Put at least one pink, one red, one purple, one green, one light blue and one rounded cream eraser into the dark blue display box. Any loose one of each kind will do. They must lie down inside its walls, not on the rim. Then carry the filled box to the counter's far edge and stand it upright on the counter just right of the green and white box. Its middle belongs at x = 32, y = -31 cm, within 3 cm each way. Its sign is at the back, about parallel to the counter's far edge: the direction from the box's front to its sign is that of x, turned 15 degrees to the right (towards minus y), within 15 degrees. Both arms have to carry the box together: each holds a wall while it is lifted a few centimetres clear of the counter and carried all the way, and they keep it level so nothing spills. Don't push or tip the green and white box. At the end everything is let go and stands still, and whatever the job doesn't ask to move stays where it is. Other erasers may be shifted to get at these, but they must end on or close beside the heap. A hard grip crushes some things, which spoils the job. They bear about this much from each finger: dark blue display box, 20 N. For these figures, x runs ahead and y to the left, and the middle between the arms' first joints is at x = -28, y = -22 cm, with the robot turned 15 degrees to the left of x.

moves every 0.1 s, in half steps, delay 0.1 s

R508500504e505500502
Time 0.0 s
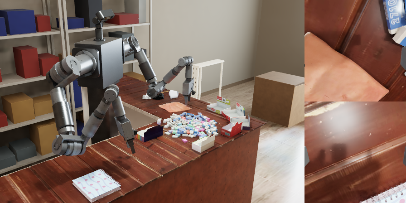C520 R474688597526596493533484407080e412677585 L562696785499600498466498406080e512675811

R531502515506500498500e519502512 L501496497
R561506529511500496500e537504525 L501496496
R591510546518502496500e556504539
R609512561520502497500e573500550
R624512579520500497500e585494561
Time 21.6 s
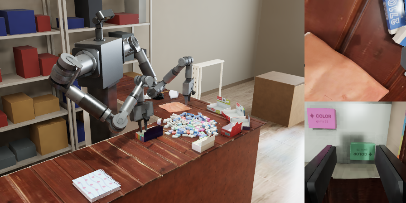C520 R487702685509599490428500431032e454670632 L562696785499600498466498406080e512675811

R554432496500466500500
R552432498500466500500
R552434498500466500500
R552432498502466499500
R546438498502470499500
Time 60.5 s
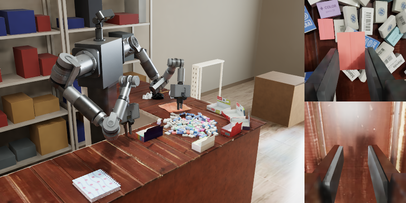C520 R466698660509599490423500436020e450667604 L545694748496595470427476436019e519669828

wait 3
L490506484e498504488
L461522444501500504500e490514455
L421536392501500508500e482524413
L388538353501502508500e471526383
L361530331500504506500e459522360
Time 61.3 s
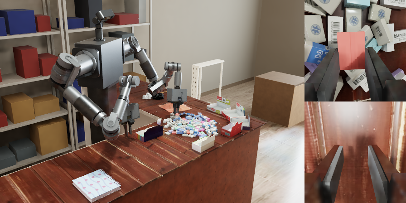C520 R466698660509599490423500436020e450667604 L539698737494595470428476435019e518671820

L350512328498506501500e451514356
L356492345495506498500e449504369
L379482375492506496500e454498395
L422482424493504498500e468498435
L466492470e486498473
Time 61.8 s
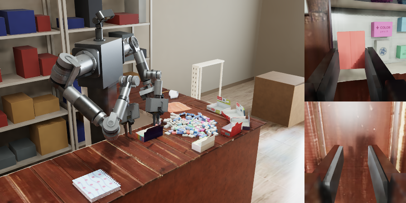C520 R466698660509599490423500436020e450667604 L503700696493594468427474437019e507674787

L491498493
hold
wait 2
L506506494
L510510486500502500500
L508514487
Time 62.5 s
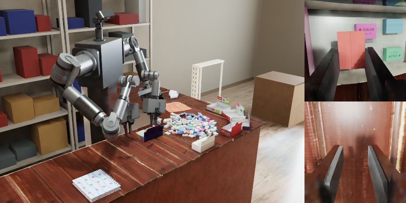C520 R466698660509599490423500436020e450667604 L501701693493594468426473438019e505674784

L509516488e480508490
L506520494e475514494
L499522496
L503524501
L507522502
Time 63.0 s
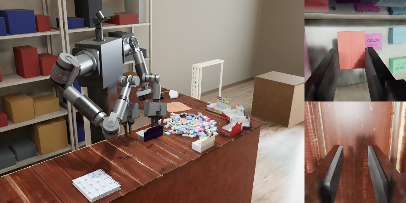C520 R466698660509599490423500436020e450667604 L503705691493594467426473439019e502675783

L505522502
L501524504e477516502
L499522503e472516499
L496518499
L497508499500500500514
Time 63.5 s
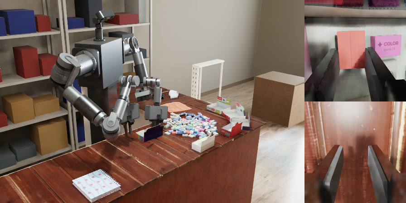C520 R466698660509599490423500436020e450667604 L504711691493594467426473438019e499678785

L500502500500500500507
hold
hold
hold
hold
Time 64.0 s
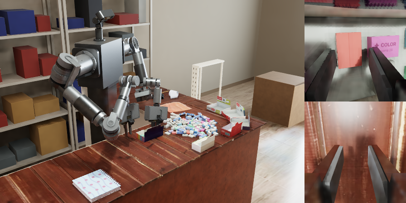C520 R466698660509599490423500436020e450667604 L504711691493594467426473438027e498678784

hold
L496488499
L494474500
L495458504500504494510
L497446510500508489510
L502450518498514482500
L509454526498518475500e506498504
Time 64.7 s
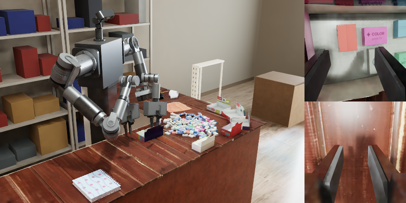C520 R466698660509599490423500436020e450667604 L503703693497595468422478441036e500676783

L507478521501512485500e499502503
L499492503
hold
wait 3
L528508507498504494500e513500519
L595524522498514482500e543494557
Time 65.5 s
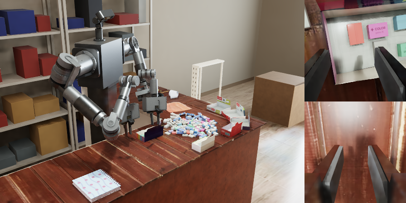C520 R466698660509599490423500436020e450667604 L505699696504594467416485448036e502676784

L644530540500520470500e565486583
L632520544501514474500e558484573
L565508528502504489500e527490535
L516504509
hold
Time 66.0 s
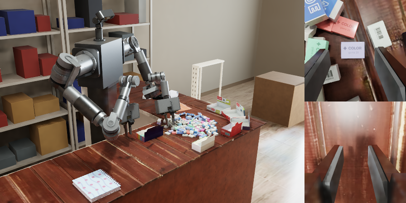C520 R466698660509599490423500436020e450667604 L528703703515593466409500458036e511674797

hold
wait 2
L500504500
L500510500
L500512500e464522489
L500512500e457526486
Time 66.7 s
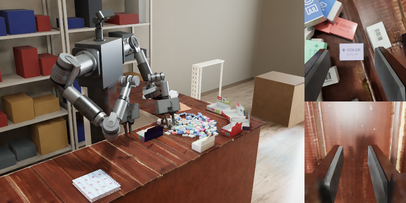C520 R466698660509599490423500436020e450667604 L529704703516593466409500458036e511674796

L492508496
L495506498
L500506500500502500500
L498508501e474514492
L500508500e469516490
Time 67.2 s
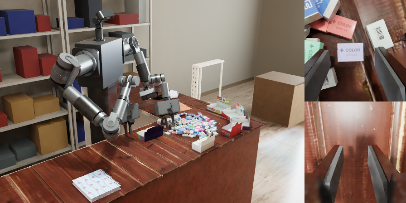C520 R466698660509599490423500436020e450667604 L528706703516593466409500459036e506677795

L492508496
L497506499
L500506500
L500504500
L500504500e483508493
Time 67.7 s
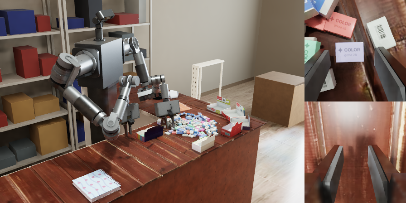C520 R466698660509599490423500436020e450667604 L528707702515593466409500459036e502679794

L500506500e481510494
L496506499
L498506501
L500506500
L500504500
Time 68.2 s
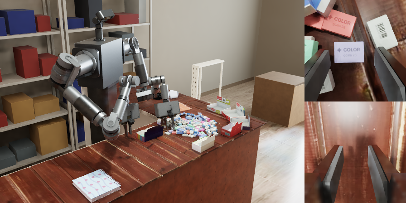C520 R466698660509599490423500436020e450667604 L528709702515593466409500459036e500681793

L500504500
hold
hold
Le490504497
Le490504497
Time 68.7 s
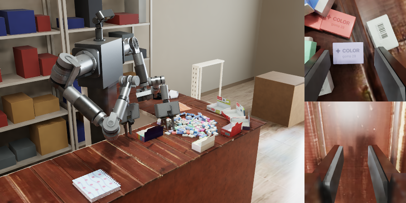C520 R466698660509599490423500436020e450667604 L528709702515593466409500459036e499681793

hold
hold
hold
L503506503
L505512507
L505514507
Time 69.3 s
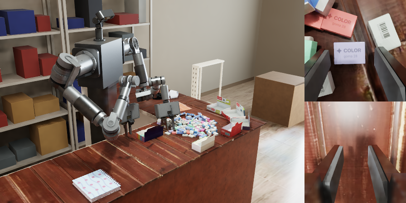C520 R466698660509599490423500436020e450667604 L528710702515593465409499459036e498681793

L501512504
L501510502
L500510500
L500506500500500500487
L498502501500500500487
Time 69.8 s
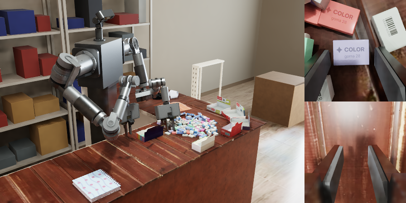C520 R466698660509599490423500436020e450667604 L528712703515593465409499459032e498682795

L500500500500500500495
hold
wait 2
L500486500500500500506
L500472500
L495456498501496504500
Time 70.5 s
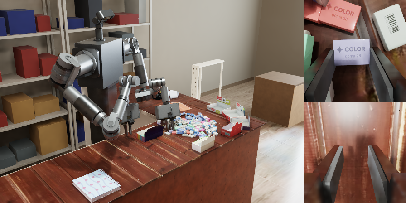C520 R466698660509599490423500436020e450667604 L528712703515593466409500459027e498682794

L490440495500494506500
L477440489501486515500
L468450488504478522500
L478470486500486513500
L495488491e508492493
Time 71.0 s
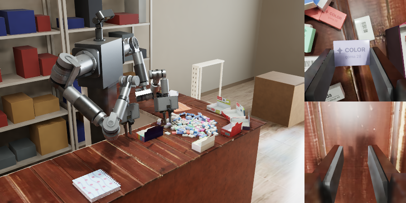C520 R466698660509599490423500436020e450667604 L523699702508595470415491448027e498678784

Le512496504
hold
hold
hold
L485502495501498504500e499498496
L450508484503494508500e492500488
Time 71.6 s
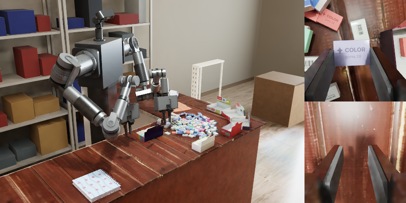C520 R466698660509599490423500436020e450667604 L523699702507595470416489447027e498677783

L412512474502488512500e481504483
L393514472503486514500e476504481
L399514479505490513500e476504481
L432508488503494508500e483502487
L471504495e492502496
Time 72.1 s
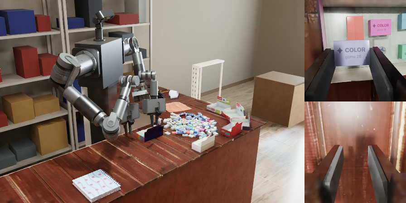C520 R466698660509599490423500436020e450667604 L502702696501596472424483438027e495677779

L493502498
hold
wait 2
L501510497
L502520495
L503524501
